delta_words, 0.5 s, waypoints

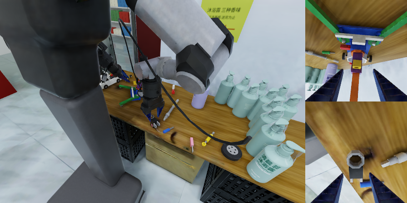R 12 521 488, 0 100 0, 81 -1 58, 52. L -158 453 768, 61 79 8, -24 8 97, 59. Camera 585, 1 64 77, 100 -1 0

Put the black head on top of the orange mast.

R right 1 down 37 near 2 tipaway 0 close 40 L right 0 tipaway 0 open 1
